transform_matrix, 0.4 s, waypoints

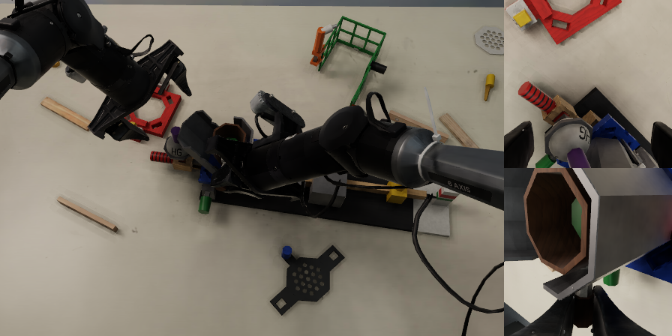R 273 54 109, 12 69 -72, -12 -71 -70, 15. L 381 147 126, 11 -37 -92, 63 -69 35, 87. Camera -4 23 705, 44 -2 -90, -1 -100 1
right matrix: 0.985 -0.123 0.117 0.273 -0.170 -0.706 0.688 0.054 -0.002 -0.698 -0.716 0.109; gripper: 0.015
left matrix: 0.768 0.630 0.112 0.381 0.621 -0.692 -0.368 0.147 -0.155 0.352 -0.923 0.126; gripper: 0.087

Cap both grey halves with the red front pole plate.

right matrix: 0.985 -0.123 0.118 0.273 -0.171 -0.706 0.687 0.054 -0.001 -0.697 -0.717 0.109; gripper: 0.000
left matrix: 0.332 0.943 0.008 0.345 0.801 -0.278 -0.530 0.116 -0.497 0.182 -0.848 0.145; gripper: 0.086
